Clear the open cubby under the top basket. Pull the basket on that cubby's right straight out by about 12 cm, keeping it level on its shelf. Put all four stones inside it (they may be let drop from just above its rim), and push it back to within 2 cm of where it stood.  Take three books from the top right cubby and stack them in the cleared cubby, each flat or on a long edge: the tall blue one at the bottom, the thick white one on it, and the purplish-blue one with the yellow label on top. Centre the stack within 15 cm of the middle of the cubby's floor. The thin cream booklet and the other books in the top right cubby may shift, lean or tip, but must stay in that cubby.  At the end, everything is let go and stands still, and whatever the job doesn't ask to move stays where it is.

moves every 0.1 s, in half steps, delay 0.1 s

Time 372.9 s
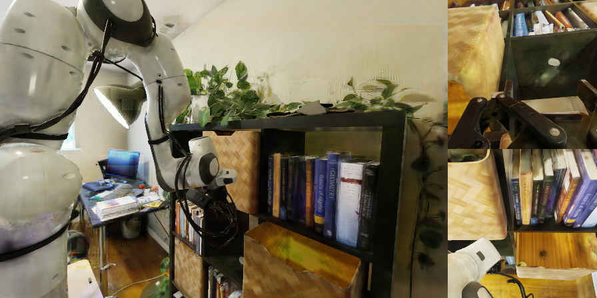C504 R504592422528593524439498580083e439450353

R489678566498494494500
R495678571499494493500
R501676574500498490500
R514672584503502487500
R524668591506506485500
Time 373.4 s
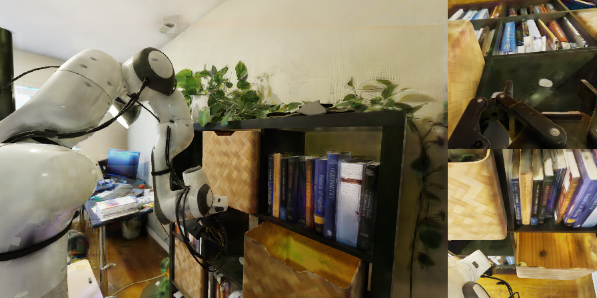C504 R497620431528593524438498579083e440470382

R540654601506510482500
R551642608508514481500
R566620617511518478500
R577604621512522477500
R583590616511524476500
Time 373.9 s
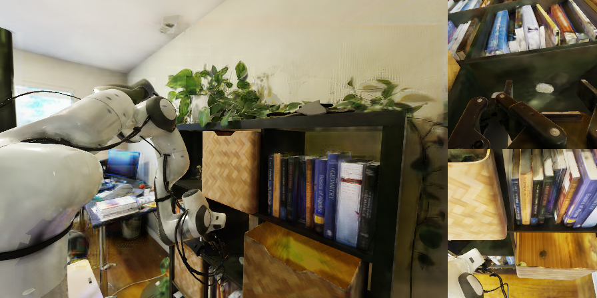C504 R502641448538589525446500584083e434496400

R583582610510526477500
R572574599506522479500
R563568588506520482500
R550562568506514485500
R543556553504510486500
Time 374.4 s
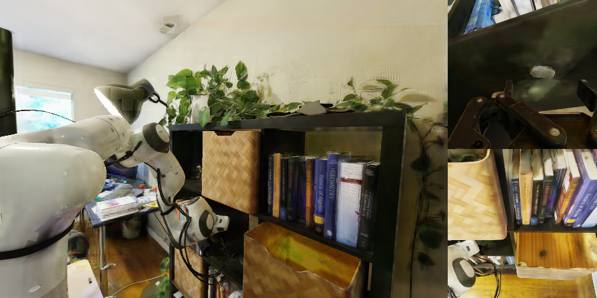C504 R514650465552583523460499592083e427516407

R530550535502508490500
R523544522499506493500
R514538512
R509532505
R506530501
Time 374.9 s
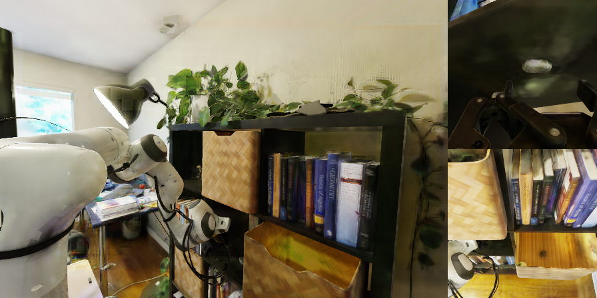C504 R519653472556580522465499594083e425526407

R503528497
R500526497
R500518497
R502510499
hold
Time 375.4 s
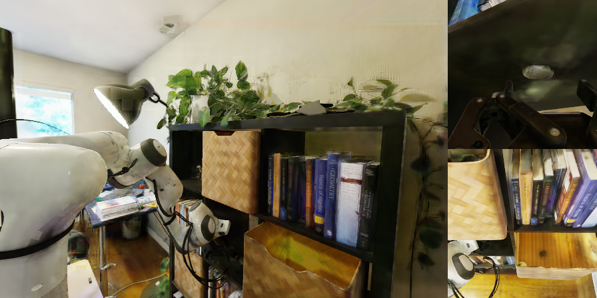C504 R519657471557579521465500594083e424530407

R503496500
R500494500
R499496498
R497496497
R497498497
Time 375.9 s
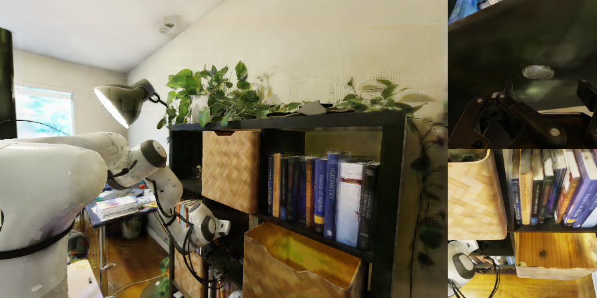C504 R519657472557579521465500594083e424531407

R497498497
R497498497
R497498497
R497498497
R497498497
R497498497
R497498497
R497498497
R496498498
hold
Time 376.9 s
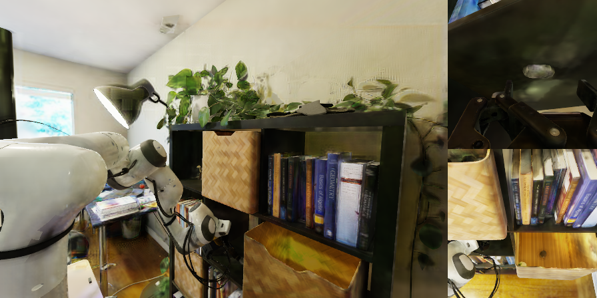C504 R520656472558579521465501594083e424531407

R496500501
R497502500
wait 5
R516512507
R531526513
R550542524
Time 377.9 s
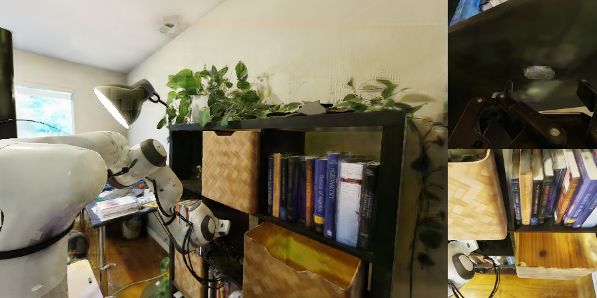C504 R519657471557580520465501594083e425531407

R566558534
R560562534
R548562531504494499500
R529554526504492499500
R516548526502494499500
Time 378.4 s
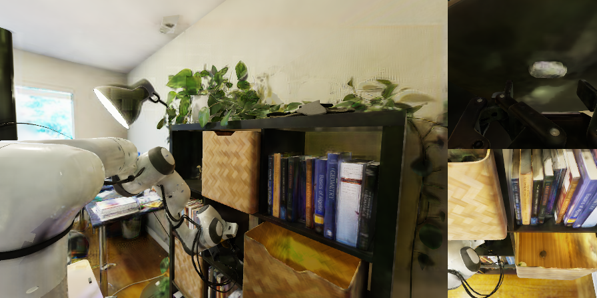C504 R529662473557580519467501594083e433537405

R508538522502494499500
R505530522502494499500
R504524517
R503522513
R502520512
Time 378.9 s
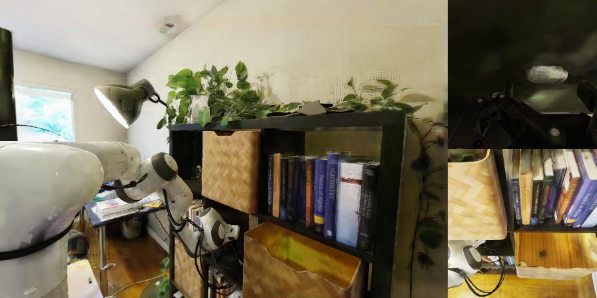C504 R530665475556580520466500594083e435542403

R500520510
R501518507
R502514506
R502506506
R504500505
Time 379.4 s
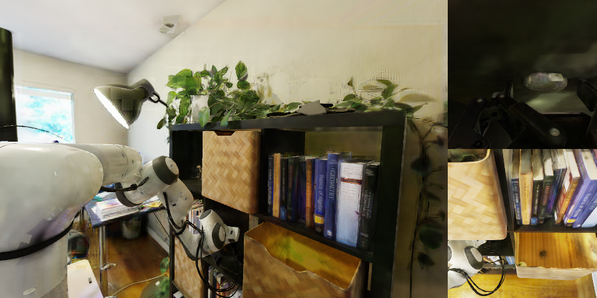C504 R530668475556580521464500593083e436544402

R503494503
R501494502
R502494499
R500496497
R500498497
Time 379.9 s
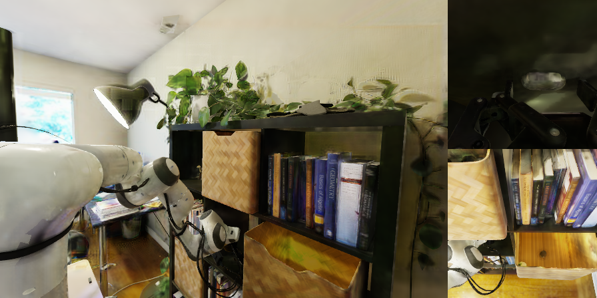C504 R530668476556580522464500593083e437545402

R497498497
R497498497
R497498497
R497498497
R497498497
R497498497
R497500497
hold
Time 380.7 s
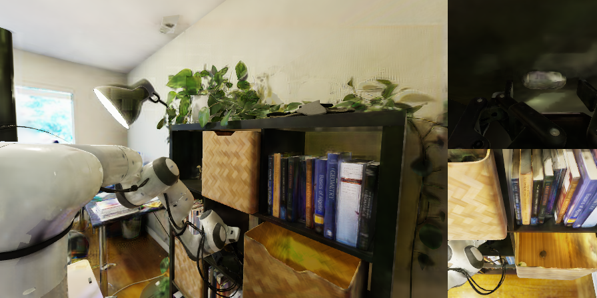C504 R530667476556580522464500593083e437545402

R499498498500500500460
R500498500500500500460
R500498500500500500460
R500498500500500500460
R500498500500500500460
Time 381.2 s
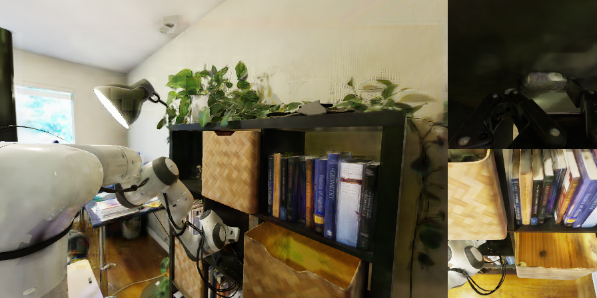C504 R530667476557580522464500593058e436545402

R499500498500502500460
R500500500500502500460
R500500500500500500460
hold
hold
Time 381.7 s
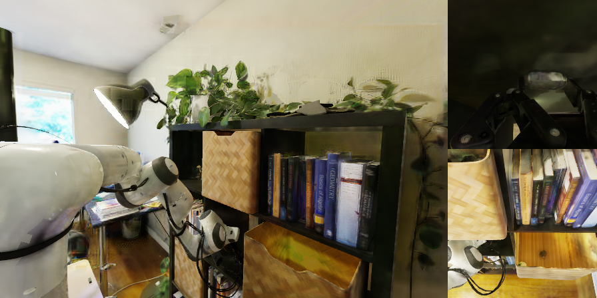C504 R530667476557580521464500593056e436544402

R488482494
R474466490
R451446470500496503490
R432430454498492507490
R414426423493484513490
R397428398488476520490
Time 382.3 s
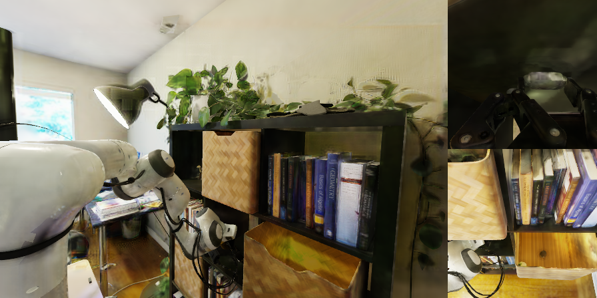C504 R526662473557579523462500593054e432537404

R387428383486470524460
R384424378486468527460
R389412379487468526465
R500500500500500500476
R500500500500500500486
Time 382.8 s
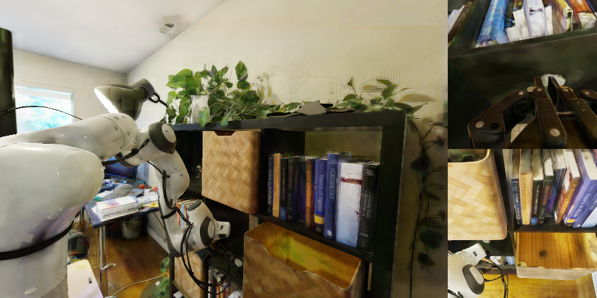C504 R511652454545586524449503586009e433513405

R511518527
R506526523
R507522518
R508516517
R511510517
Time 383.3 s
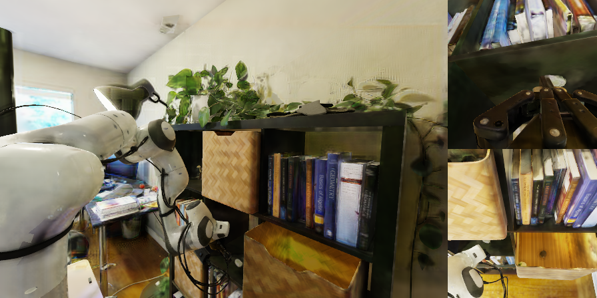C504 R510652453545586523450503587000e433512405

R511508517
R508508514
R505508509
R503506503
hold
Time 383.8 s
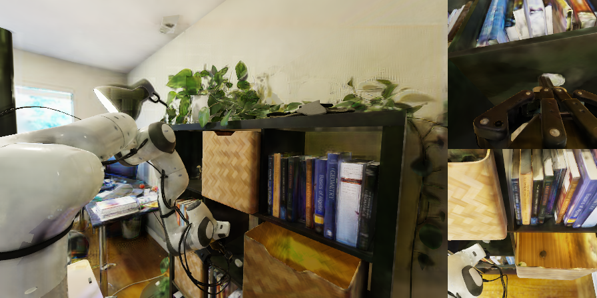C504 R511653455546585524450503586000e433513405

hold
hold
hold
hold
R497496500
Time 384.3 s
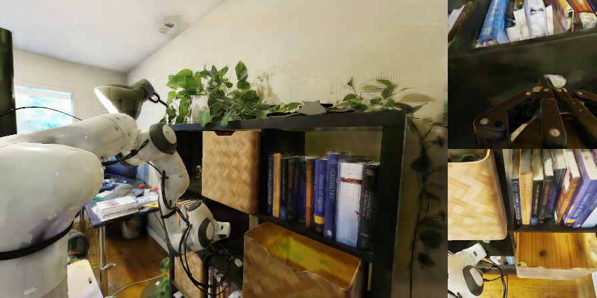C504 R512654455546586524450503586000e433514405

R496496501
R497496503
R498496501
R498496501
R499496498
R499496498
R501500514502500499540
R504504527503500497540
R506510536505502496540
R506514536505502496540
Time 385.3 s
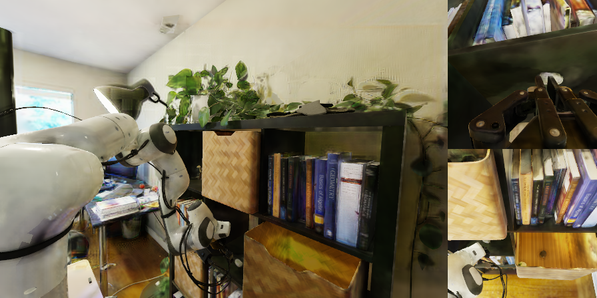C504 R512653457546585525450502586017e433514405

R506520533505502496540
R506524526503502495540
R506526523503502495540
R505524522502502496533
R503522523502502496523
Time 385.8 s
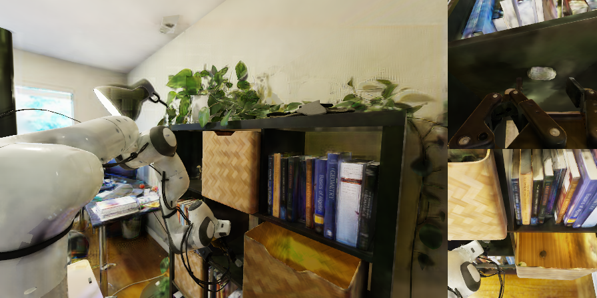C504 R513654462547584527450500587065e433517406

R505520522502502496513
R503518516
R503516510
R502516506
R501514504
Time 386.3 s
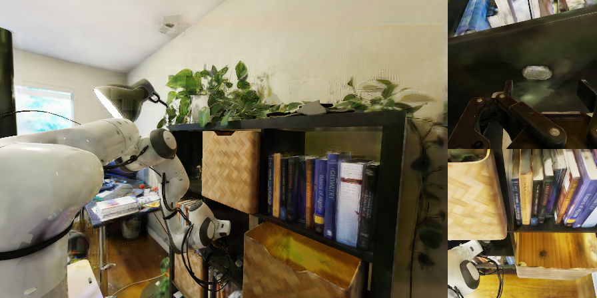C504 R513655465547584528450499587083e433519406

R501514502
R501514502
R501512502
R503508500
R504502502
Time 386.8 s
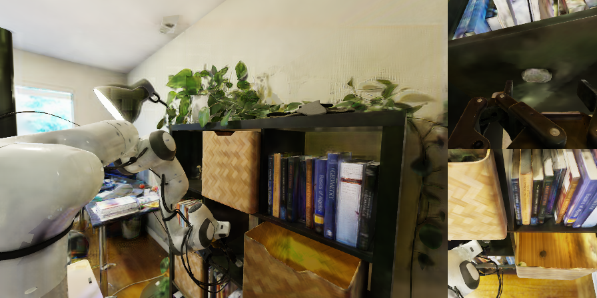C504 R513656465548583528451500587083e432521406

R503500500
R503496500
hold
hold
hold
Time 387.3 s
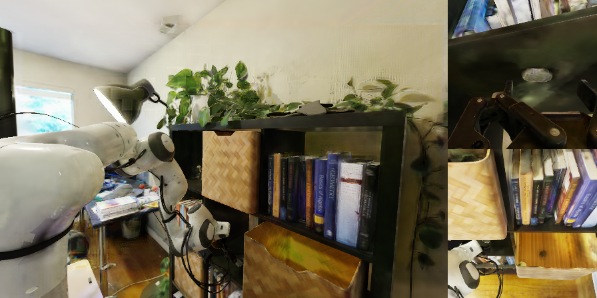C504 R513656466549583528451500587083e431522406

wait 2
R513510507500502500500
R531522516500506500500
R551538528502510499500
R567554539502512499500
R562556535503508497500
R549554530
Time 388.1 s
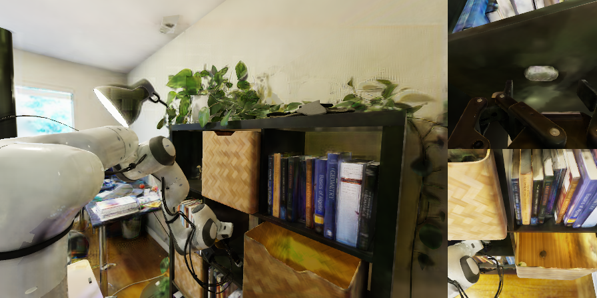C504 R519660468550583523456502590083e433527406

R535546521
R524536517
R518526513
R516518513
R515512509
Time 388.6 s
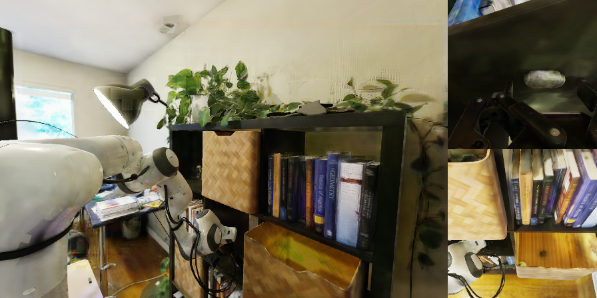C504 R523666471551583523457501590083e436536404

R512508506
R511506504
R511506501
R511506501
R508506501
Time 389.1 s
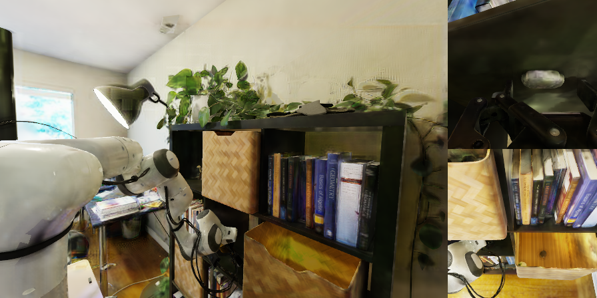C504 R524666472551582524457501590083e436537404

R506504501
hold
hold
hold
R498500501500500500460
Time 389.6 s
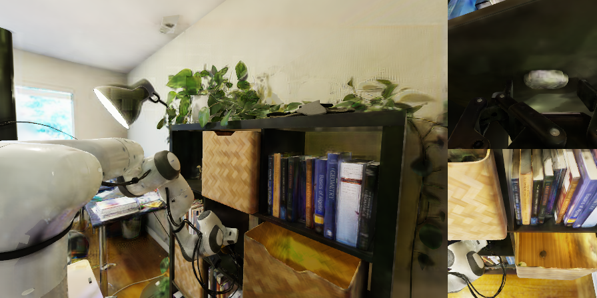C504 R525667472552582524457500590083e437538403

R497500500500500500460
R497500500500500500460
R499500498500500500460
R499500498500500500460
R499500498500500500460
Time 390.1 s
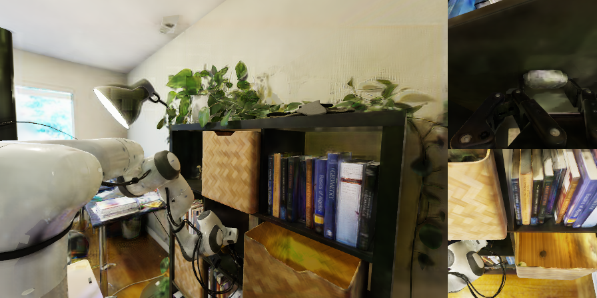C504 R525667472552582524457500590055e437538403

R499500498500500500460
R499500498500500500460
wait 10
R484482493
R470466485
R448442465498494504490
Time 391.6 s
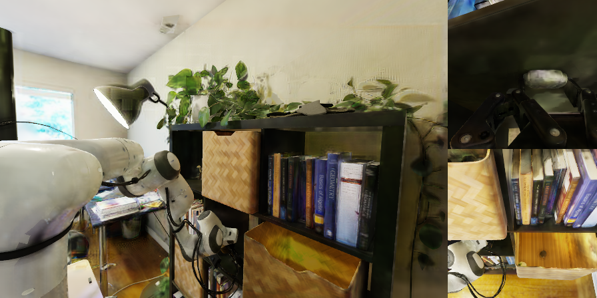C504 R525667472552582525457500590055e437537404

R433420446495490507490
R418406417490482513490
R405400394485476520490
R398396379483470524490
R397390372484468525490
